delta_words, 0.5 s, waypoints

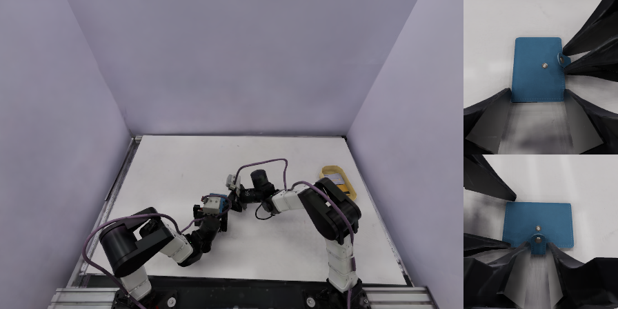R -29 821 462, -92 38 12, 12 -2 99, 20. L -81 831 421, 13 35 93, 99 1 -14, 74. Camera 857, -1 75 66, 100 1 0

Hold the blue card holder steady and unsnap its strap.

R right 9 down 1 near 3 tipnear 2 ccw 1 tipleft 5 open 15 L close 12
